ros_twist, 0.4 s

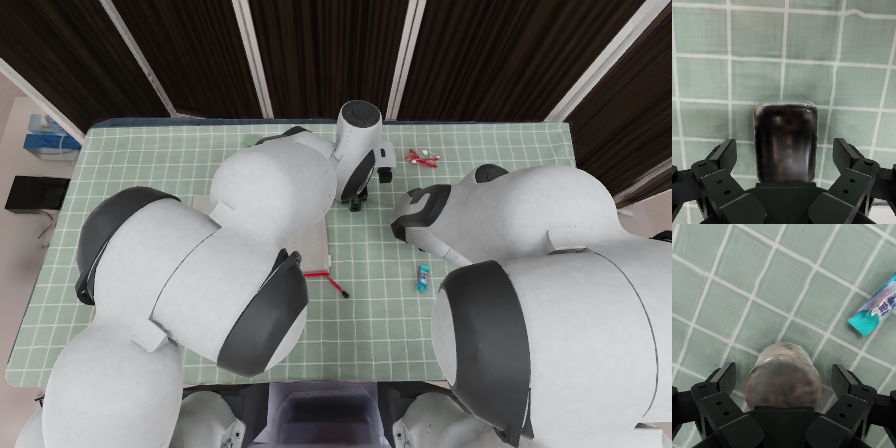R 421 -290 22, 0 0 -100, -46 89 0, 85. L 550 -72 21, 0 0 -100, -100 -10 0, 85. Camera 147 -24 880, 34 -1 -94, 1 -100 1

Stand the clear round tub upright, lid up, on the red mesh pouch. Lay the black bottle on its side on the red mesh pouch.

right_twist: {linear: {x: 0.000, y: 0.000, z: 0.000}, angular: {x: 0.00, y: 0.00, z: 0.00}}
right_gripper: {position: 0.045}
left_twist: {linear: {x: -0.001, y: 0.001, z: -0.001}, angular: {x: 0.00, y: 0.00, z: -0.02}}
left_gripper: {position: 0.045}
